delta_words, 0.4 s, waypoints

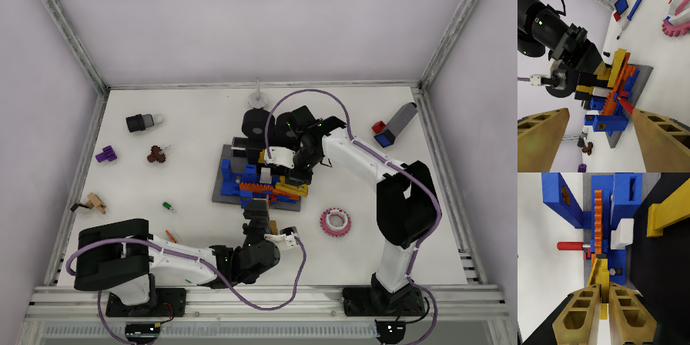R 68 861 471, -34 94 1, 12 3 99, 8. L 7 838 358, 29 26 92, 24 91 -34, 80. Camera 966, -2 87 49, 100 2 0

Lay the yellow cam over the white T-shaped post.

R right 6 down 5 near 1 tipaway 3 tipleft 7 close 8 L right 0 tipaway 0 open 1
